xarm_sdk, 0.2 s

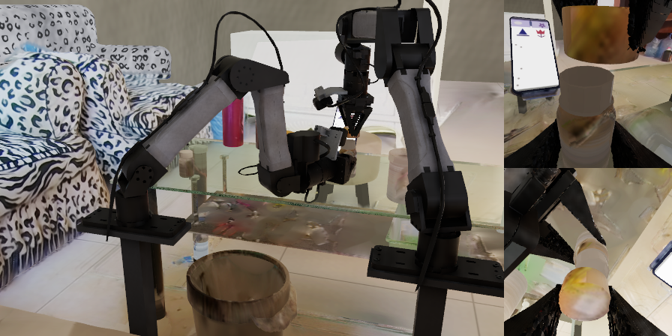R 412 -90 125, 5 2 -100, 92 38 5, 39. L 410 -80 45, 91 -40 -2, -40 -91 0, 42. Camera -756 -209 412, 90 29 -32, 31 -95 0
right.set_servo_cartesian([412.1, -90.1, 125.4, 176.9, 0.0, 112.3])
right.set_gripper_position(356)
left.set_servo_cartesian([410.1, -79.7, 45.1, -176.2, -88.8, -27.6])
left.set_gripper_position(382)

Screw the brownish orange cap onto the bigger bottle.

right.set_servo_cartesian([409.5, -90.3, 127.5, 177.4, -0.1, 112.3])
right.set_gripper_position(0)
left.set_servo_cartesian([401.4, -81.1, 44.4, -166.9, -87.2, -37.3])
left.set_gripper_position(0)
